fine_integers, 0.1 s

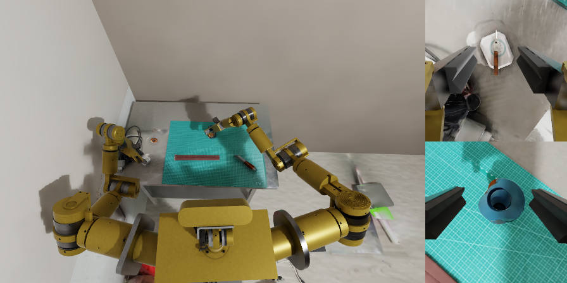R 661 -15 87, 46 30 -83, 55 -83 0, 77. L 483 395 55, 10 -21 -97, -90 -44 0, 50. Camera -123 11 1252, 51 -2 -86, -4 -100 0
66125,-1464,8676,-27384,-8269,-8217,7684,48315,39528,5531,25463,-15948,2935,5047

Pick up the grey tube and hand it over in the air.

66222,-1386,9866,-27382,-8184,-8314,7816,48306,39535,5510,25467,-15929,2924,5206
